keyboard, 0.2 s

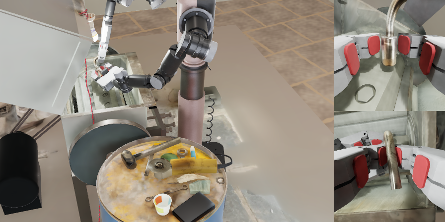R -393 1263 2121, -25 97 -7, -12 3 99, 14. L -410 1320 2114, -49 24 83, 75 -37 55, 24. Base. Head 14 58. Camera 1378, 0 61 79, 100 0 0

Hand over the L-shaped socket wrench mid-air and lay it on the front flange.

R> a1 r1 x1 L> w1 x1
